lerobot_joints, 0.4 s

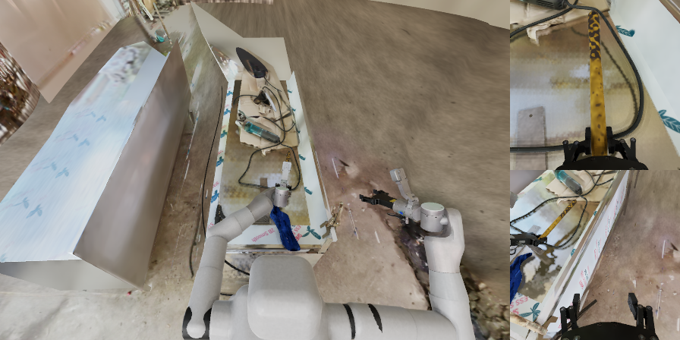R joints -16 79 43 -99 63 61 36, 460 -439 248, 74 32 -60, 37 -93 -4, 70. L joints -77 -2 80 -53 -106 29 50, 648 -101 46, 72 -19 -67, -22 -98 4, 22. Camera -52 77 1051, 63 -1 -78, -1 -100 1
{"right_j1.pos": -16.5, "right_j2.pos": 79.3, "right_j3.pos": 43.2, "right_j4.pos": -98.9, "right_j5.pos": 62.8, "right_j6.pos": 61.0, "right_j7.pos": 36.4, "right_grip.pos": 100, "left_j1.pos": -76.5, "left_j2.pos": -1.9, "left_j3.pos": 79.6, "left_j4.pos": -53.2, "left_j5.pos": -105.5, "left_j6.pos": 28.8, "left_j7.pos": 49.7, "left_grip.pos": 31}

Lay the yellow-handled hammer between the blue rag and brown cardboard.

{"right_j1.pos": -16.5, "right_j2.pos": 79.3, "right_j3.pos": 43.2, "right_j4.pos": -98.9, "right_j5.pos": 62.8, "right_j6.pos": 61.0, "right_j7.pos": 36.4, "right_grip.pos": 100, "left_j1.pos": -75.8, "left_j2.pos": -5.0, "left_j3.pos": 80.1, "left_j4.pos": -46.7, "left_j5.pos": -105.8, "left_j6.pos": 30.3, "left_j7.pos": 48.1, "left_grip.pos": 0}
